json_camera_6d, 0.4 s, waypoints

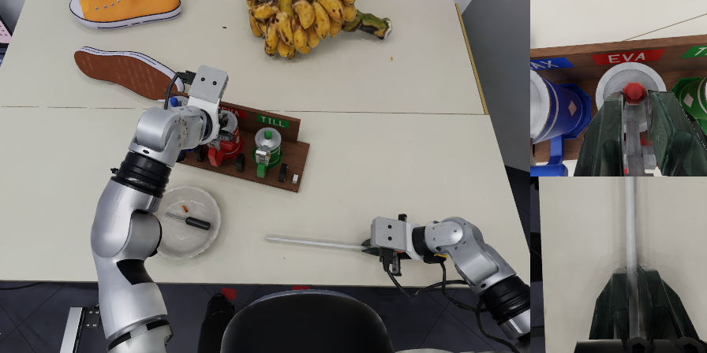R 200 140 663, -61 26 75, 12 -90 41, 8. L -87 -113 650, 21 -27 94, 94 31 -12, 15. Camera 678, 0 -39 -92
{"right": {"position": [0.200, 0.140, 0.663], "rotation": [-0.782, -0.343, -0.521, 0.120, -0.903, 0.413], "gripper": 0.008}, "left": {"position": [-0.087, -0.113, 0.650], "rotation": [0.260, -0.912, -0.317, 0.942, 0.311, -0.123], "gripper": 0.015}}

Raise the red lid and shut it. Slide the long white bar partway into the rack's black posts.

{"right": {"position": [0.200, 0.140, 0.663], "rotation": [-0.782, -0.345, -0.520, 0.122, -0.902, 0.415], "gripper": 0.000}, "left": {"position": [-0.087, -0.109, 0.633], "rotation": [0.172, -0.768, -0.617, 0.937, 0.320, -0.137], "gripper": 0.000}}
